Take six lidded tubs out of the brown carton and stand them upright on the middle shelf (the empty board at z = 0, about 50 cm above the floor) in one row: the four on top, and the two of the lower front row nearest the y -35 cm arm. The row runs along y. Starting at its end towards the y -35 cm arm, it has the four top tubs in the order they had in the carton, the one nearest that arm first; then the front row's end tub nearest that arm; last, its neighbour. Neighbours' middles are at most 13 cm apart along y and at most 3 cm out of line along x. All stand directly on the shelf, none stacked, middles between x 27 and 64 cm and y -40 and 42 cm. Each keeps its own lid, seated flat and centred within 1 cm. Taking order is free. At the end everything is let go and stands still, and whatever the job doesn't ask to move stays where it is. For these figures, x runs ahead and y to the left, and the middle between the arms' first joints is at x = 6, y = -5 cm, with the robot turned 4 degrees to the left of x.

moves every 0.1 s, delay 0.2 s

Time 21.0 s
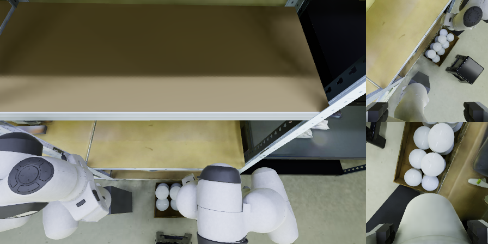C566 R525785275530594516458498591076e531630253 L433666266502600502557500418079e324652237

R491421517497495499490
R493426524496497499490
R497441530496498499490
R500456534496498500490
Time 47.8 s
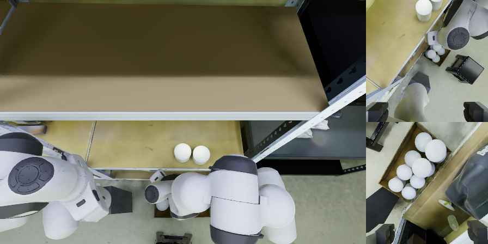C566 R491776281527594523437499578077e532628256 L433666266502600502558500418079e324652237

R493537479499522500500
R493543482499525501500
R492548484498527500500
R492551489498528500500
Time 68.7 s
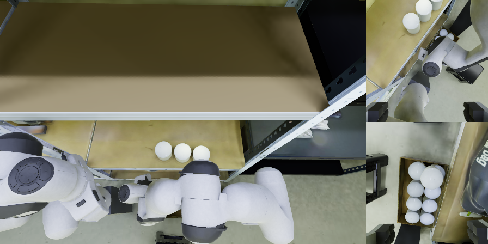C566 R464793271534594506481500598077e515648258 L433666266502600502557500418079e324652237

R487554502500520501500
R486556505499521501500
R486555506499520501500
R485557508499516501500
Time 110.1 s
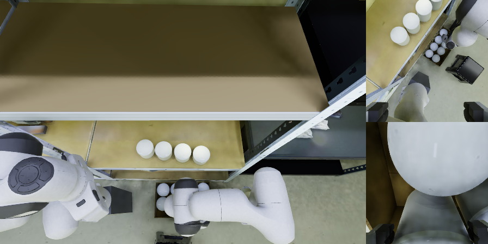C566 R537866257552585504492500600077e506711254 L433666266502600502558500418079e324652237

R468431521500501503490
R464446528499501503490
R463459531
R471475526
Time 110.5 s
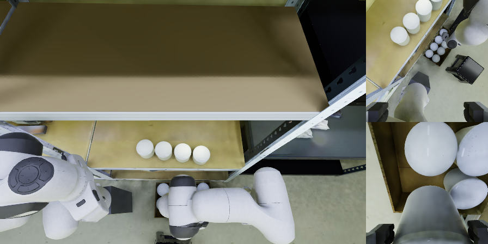C566 R531846261551586506493498600077e503692255 L433666266502600502558500418079e324652237

R465472529497499501490
R459466532497499501490
R453452531497494501490
R449440529497491501490
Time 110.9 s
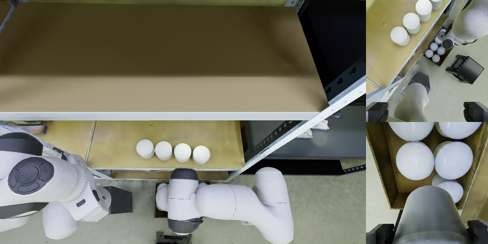C566 R523837269551586505494498600077e504680260 L433666266502600502558500418079e324652237

R453429520497484502490
R459422512497479502490
R468417503498475501490
R474415497498473501490
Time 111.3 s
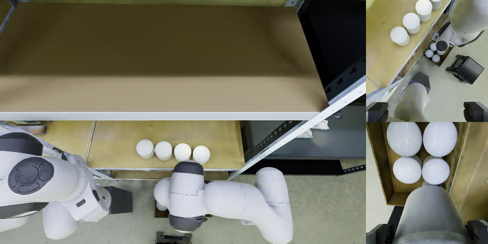C566 R512823276550586509485499599077e507667261 L433666266502600502558500418079e324652237

R479414491499471501490
R482414488498471501490
R485414487498471501490
R487414487498471501490
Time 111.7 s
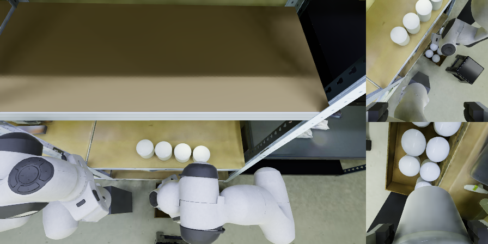C566 R505800275547586521461499592077e516647256 L433666266502600502558500418079e324652237

R486413488498471501490
R485413489497472502490
R471421497497471502490
R458430506497471502490
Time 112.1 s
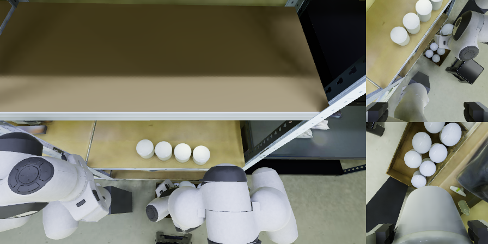C566 R501775269539585534435499576078e534627251 L433666266502600502558500418079e324652237

R449450514497473501490
R446468520498476500490
R443482523499478500490
R454492519499484499490
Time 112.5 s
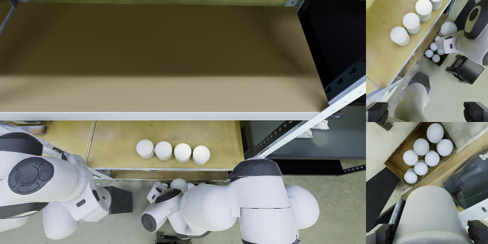C566 R493758270529586541419499559078e546618252 L433666266502600502558500418079e324652237

R452495520499484499490
R448497522500483499490
R441496525500481499490
R450499521500485500490
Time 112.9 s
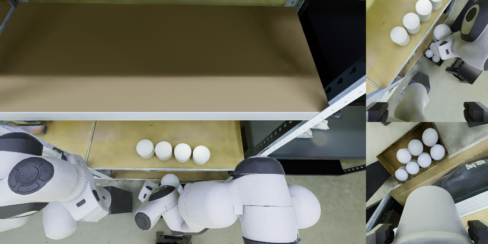C566 R483754274522587545411500545078e547618253 L433666266502600502558500418079e324652237

R448499521499484500490
R446499522499483500490
R439498524498480500490
R448500520498484501490
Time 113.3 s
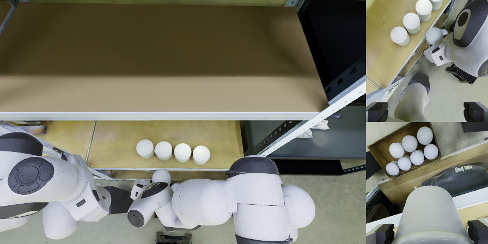C566 R473752279517586548405500532078e544620254 L433666266502600502558500418079e324652237

R447500522498485501490
R445500522499486501490
R439498524499485501490
R446499521499487501490
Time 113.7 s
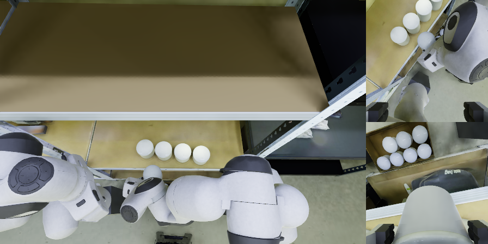C566 R462750284510586550402501518078e540622255 L433666266502600502558500418079e324652237

R444500522499490501490
R443500523499492501490
R438499524499493501490
R446501520498495501490
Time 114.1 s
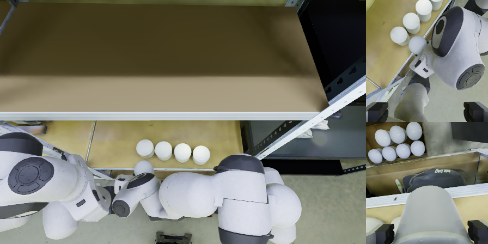C566 R452748289506586551401501510078e536624256 L433666266502600502558500418079e324652237

R446502522498496501490
R446502524498497500490
R443502527498498500490
R451502523
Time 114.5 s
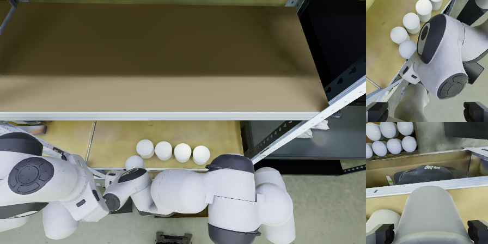C566 R440746296503586551400500507077e531629258 L433666266502600502558500418079e324652237

R458506530
R464509537498498499490
R467511545498498499490
R471510538497498499490
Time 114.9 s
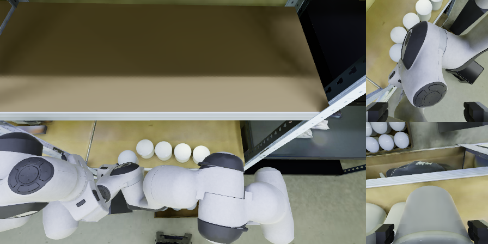C566 R432746303503586552400499507077e526634261 L433666266502600502558500418079e324652237

R476514536497498500490
R480517531497498500490
R483518528497497501490
R483518526497497502490
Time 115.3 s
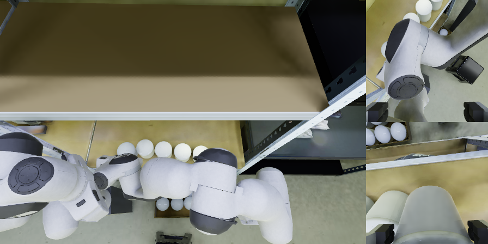C566 R430748313505585552400501507077e523638264 L433666266502600502558500418079e324652237

R483516524497497502490
R483513522498497502490
R483509517498497502490
R482509512498497502490
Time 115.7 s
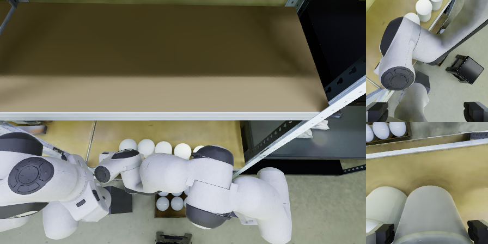C566 R431752319506586551400502508077e521640267 L433666266502600502558500418079e324652237

R482510509498496503490
R482512508498496503490
R483513508498496503490
R484514509498497502490
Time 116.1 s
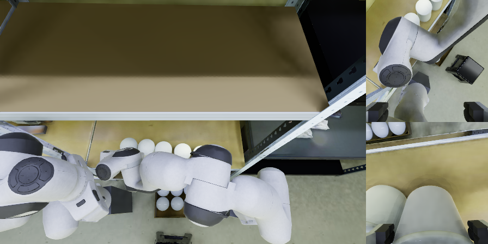C566 R430754320506586551400502508077e520642268 L433666266502600502558500418079e324652237

R483511509498497502490
R483507509498497503490
R482505509498497503490
R483504508498497503490
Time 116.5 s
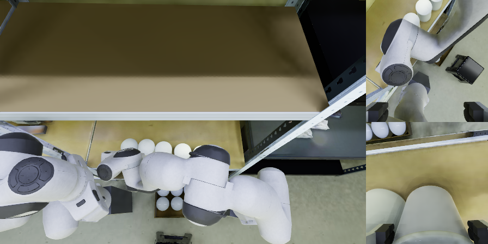C566 R431757320506586551400503508077e519643268 L433666266502600502558500418079e324652237

R483503508499497503490
R483503508499497503490
R485503508499498502490
R489503506
